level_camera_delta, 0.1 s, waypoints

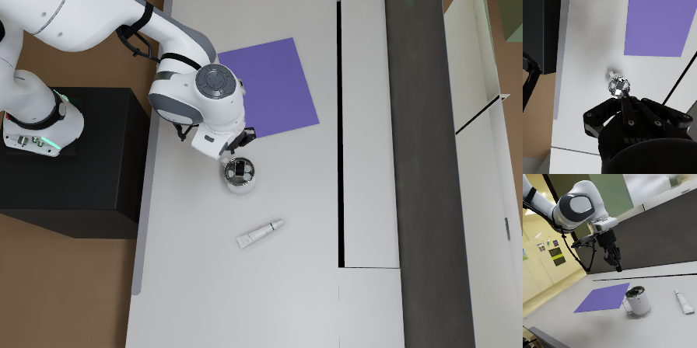R -77 994 371, 1 100 2, 97 -1 24, 1. Camera 1210, 0 96 29, 100 0 0

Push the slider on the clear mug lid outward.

R513540482498529501499
